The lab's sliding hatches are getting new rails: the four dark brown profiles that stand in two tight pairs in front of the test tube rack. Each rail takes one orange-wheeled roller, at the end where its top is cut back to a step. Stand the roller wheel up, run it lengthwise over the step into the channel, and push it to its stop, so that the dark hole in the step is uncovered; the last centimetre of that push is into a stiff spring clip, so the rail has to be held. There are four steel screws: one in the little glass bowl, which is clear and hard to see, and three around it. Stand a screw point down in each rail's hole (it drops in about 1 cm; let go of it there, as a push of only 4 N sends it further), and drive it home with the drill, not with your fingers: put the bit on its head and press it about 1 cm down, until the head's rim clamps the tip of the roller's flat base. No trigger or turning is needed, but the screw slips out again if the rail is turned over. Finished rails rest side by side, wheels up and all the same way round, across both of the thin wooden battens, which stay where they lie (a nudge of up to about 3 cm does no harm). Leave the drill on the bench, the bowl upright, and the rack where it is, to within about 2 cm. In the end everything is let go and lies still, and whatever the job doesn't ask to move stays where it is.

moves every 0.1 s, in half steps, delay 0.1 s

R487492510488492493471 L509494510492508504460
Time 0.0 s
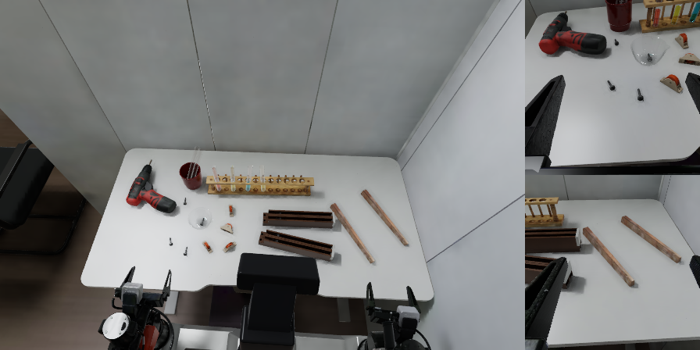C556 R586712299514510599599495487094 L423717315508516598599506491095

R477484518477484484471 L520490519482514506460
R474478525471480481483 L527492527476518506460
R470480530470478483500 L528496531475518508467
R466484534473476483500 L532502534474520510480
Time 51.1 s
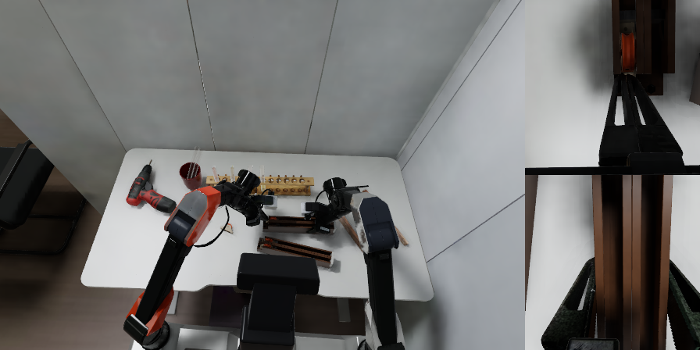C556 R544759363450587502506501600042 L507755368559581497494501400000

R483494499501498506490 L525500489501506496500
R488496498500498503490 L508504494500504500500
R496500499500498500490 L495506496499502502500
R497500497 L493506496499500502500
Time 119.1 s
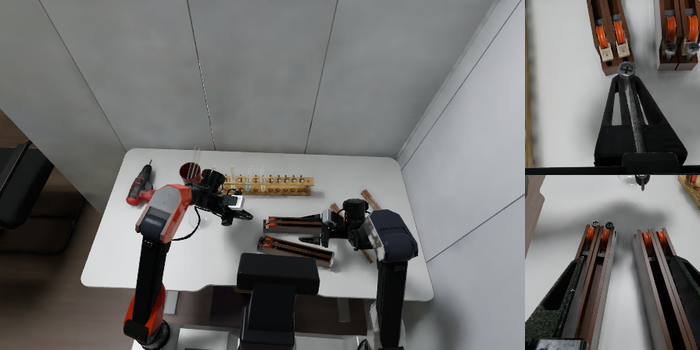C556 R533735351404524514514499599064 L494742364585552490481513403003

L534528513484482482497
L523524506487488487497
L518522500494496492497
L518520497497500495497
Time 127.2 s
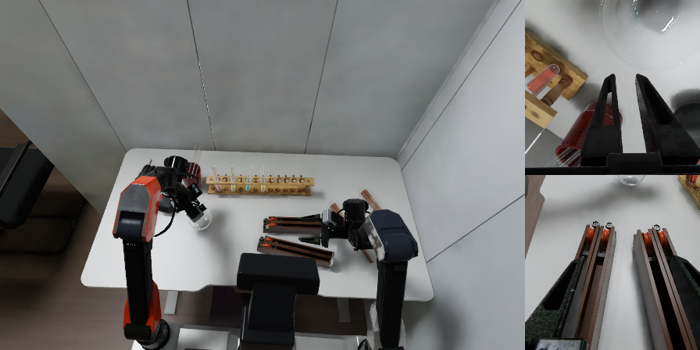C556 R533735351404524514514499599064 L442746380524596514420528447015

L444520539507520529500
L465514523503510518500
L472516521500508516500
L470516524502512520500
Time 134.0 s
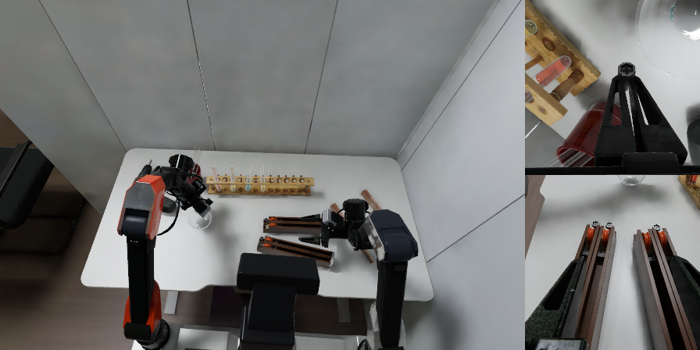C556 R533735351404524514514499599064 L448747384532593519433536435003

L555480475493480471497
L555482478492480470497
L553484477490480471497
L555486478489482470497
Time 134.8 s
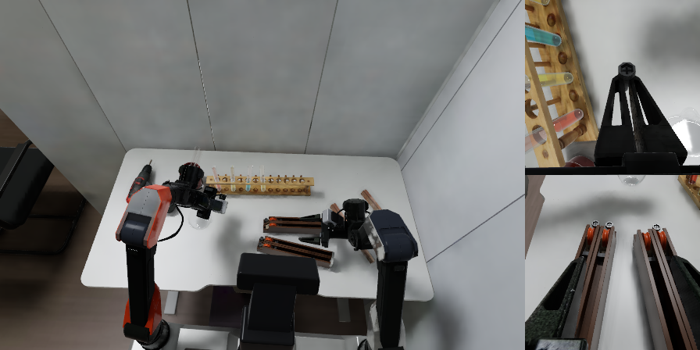C556 R533735351404524514514499599064 L470744375561577519475542413003

L556492476485486472497
L555494475483486470497
L555496475483486470497
L556500474482488472497
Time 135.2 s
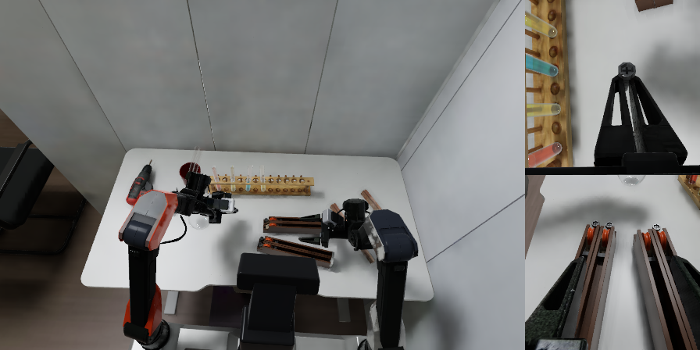C556 R533735351404524514514499599064 L480742371574565518494533406004

L557504472479490472497
L554508472477492471497
L553514474476492472497
L549518476476494475497
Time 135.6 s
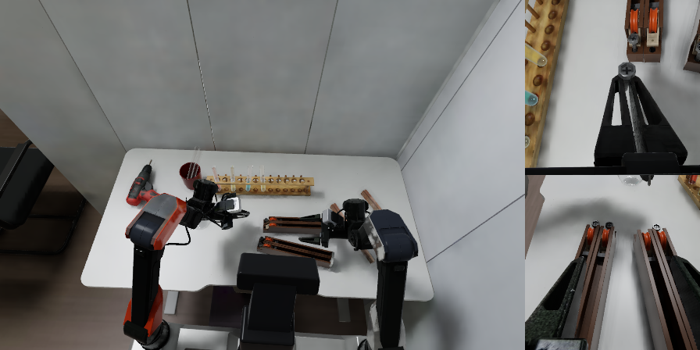C556 R533735351404524514514499599064 L491742367585550518509519402003

L545520477479496478497
L534520481484498484497
L526522485489500491497
L520520491494500495497
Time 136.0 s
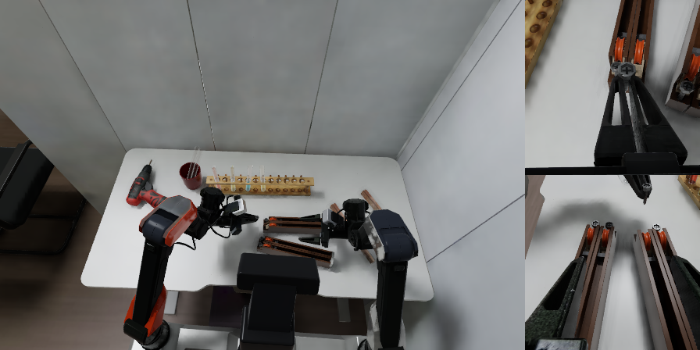C556 R533735351404524514514499599064 L499744364590540516515505401003

L518518494
L514516496497502497497
L513514497497500497497
L513512497497500497497
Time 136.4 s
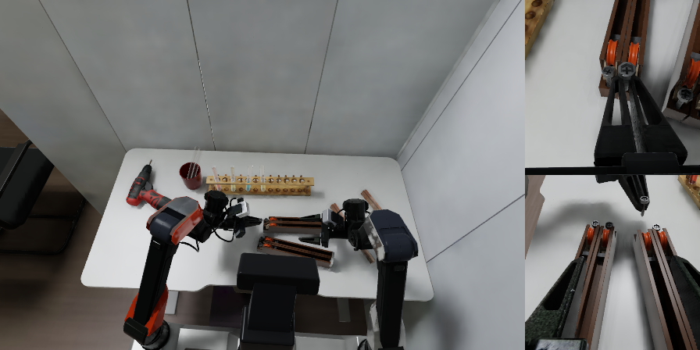C556 R533735351404524514514499599064 L502747363591538514514503401004

L514512496497500497497
L510510498
L506508499
hold
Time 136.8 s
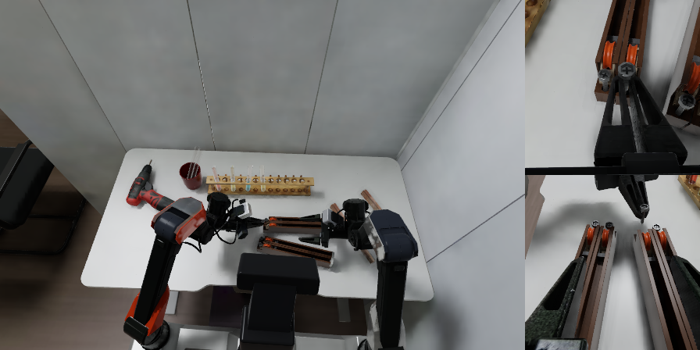C556 R533735351404524514514499599064 L504749362592537514514501401004

hold
hold
hold
L503504500
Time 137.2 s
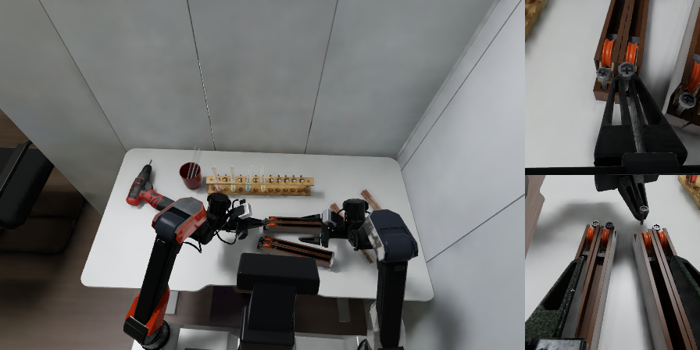C556 R533735351404524514514499599064 L504749362592538514514501401004

L506510499
L507514498498502499497
L508516496
L506512499
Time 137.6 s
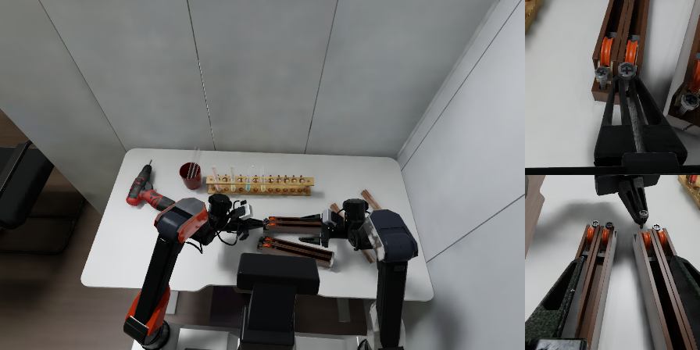C556 R533735351404524514514499599064 L504751362592537514515501401004

L504508498
L503504500
hold
hold
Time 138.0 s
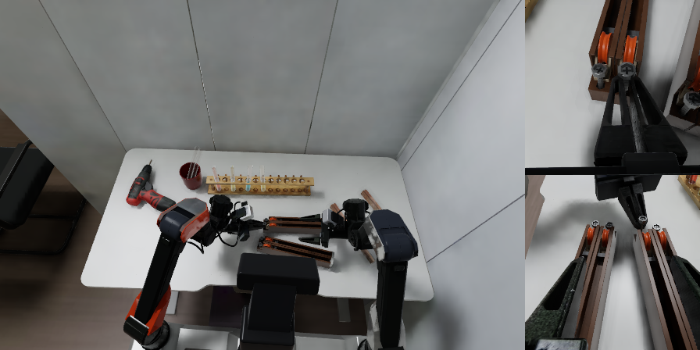C556 R533735351404524514514499599064 L505753362592538513514500401004

hold
hold
L502498501
L503500503
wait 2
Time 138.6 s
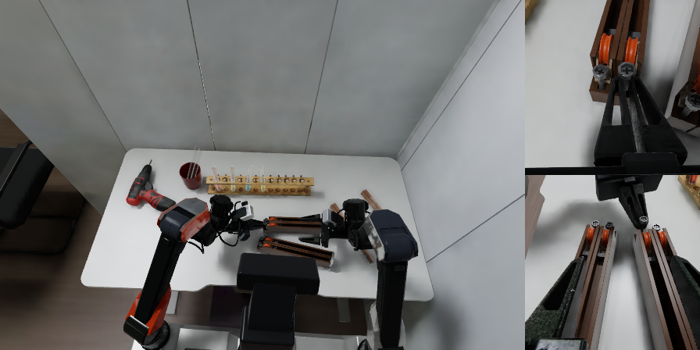C556 R533735351404524514514499599064 L505753362592537513514500401004

L500504500
L500506500
L500510500
L500510500
L500508500
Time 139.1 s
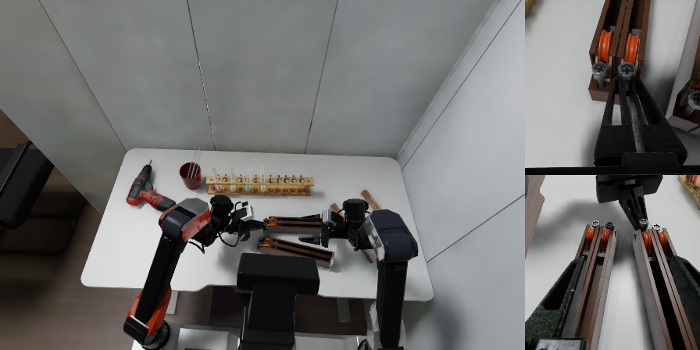C556 R533735351404524514514499599064 L505754362592537513514500401004

hold
hold
hold
hold
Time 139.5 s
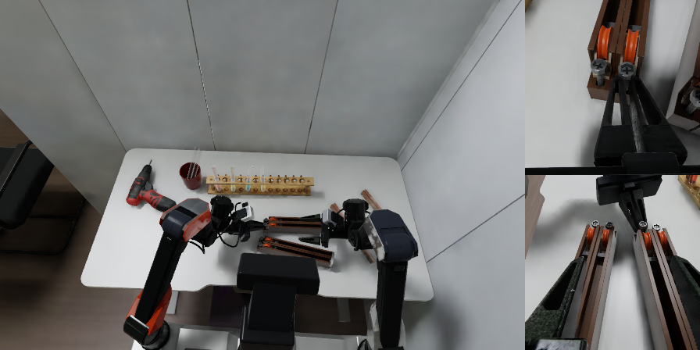C556 R533735351404524514514499599064 L505755362592537513514500401004

L500498500500502500514
L500500500500502500513
L499500502500500500509
hold
hold
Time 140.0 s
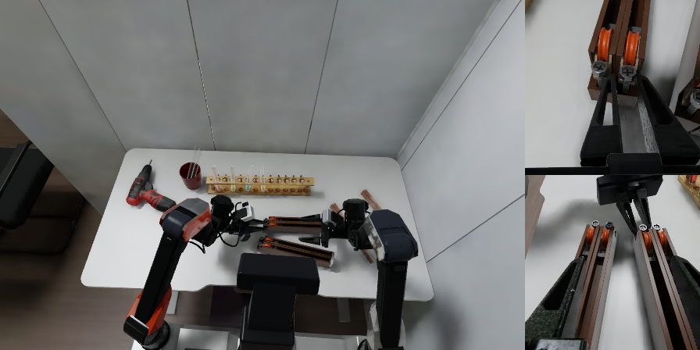C556 R533735351404524514514499599064 L506755362592537513514500401015

hold
L471490497
L445478494
L425476505508498512500
L421474517517496520500
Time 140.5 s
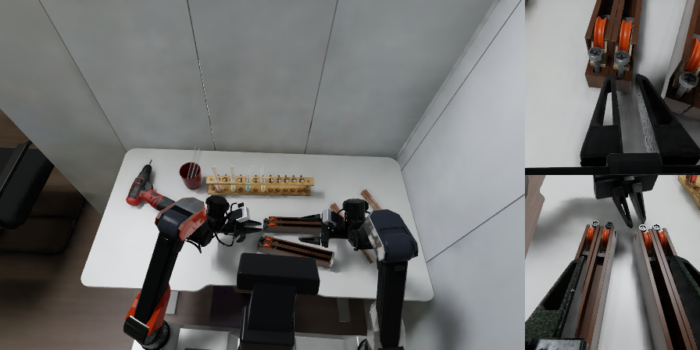C556 R533735351404524514514499599064 L500754361591539511512501401015

L432472519516496518500
L431474521515496520500
L428476521516498521500
L433474525516496518500
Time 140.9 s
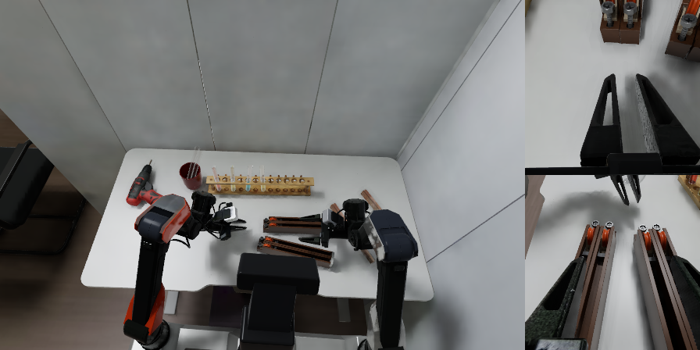C556 R533735351404524514514499599064 L486752362585551515510512401015

L431474526516496521500
L426478524516500524500
L432478522515500520500
L431478523515498520500
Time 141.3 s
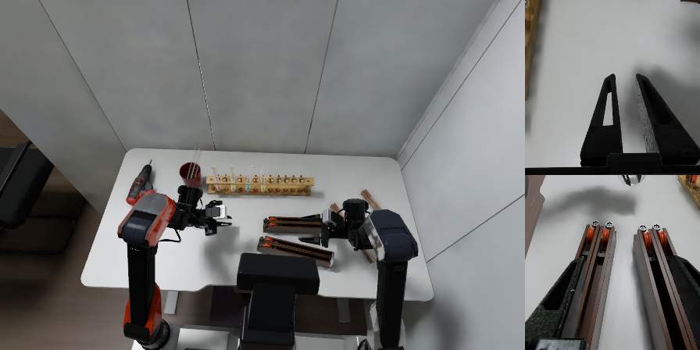C556 R533735351404524514514499599064 L473750366576562520506523403015

L427480522515500523500
L431480523513500521500
L430480525513500521500
L426482524514500524500
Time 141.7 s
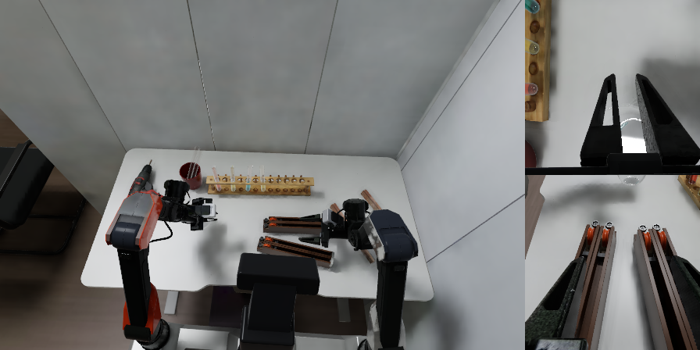C556 R533735351404524514514499599064 L460748369566571524499532405015

L432484522512500523500
L432484522512502523500
L427484522511504525500
L430486522509500523500
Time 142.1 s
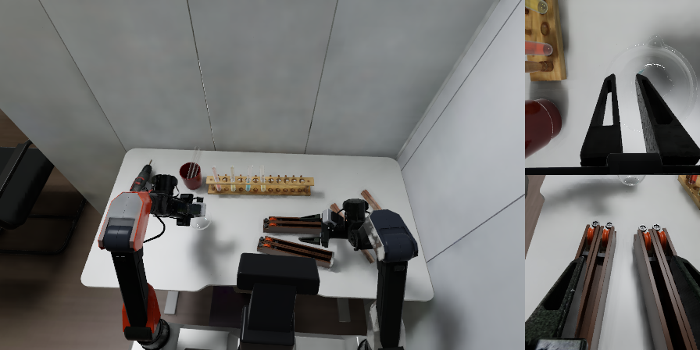C556 R533735351404524514514499599064 L447746373554579528490539409015

L430486522509500523500
L427486520510504526500
L431486521509504523500
L431488521508504522500
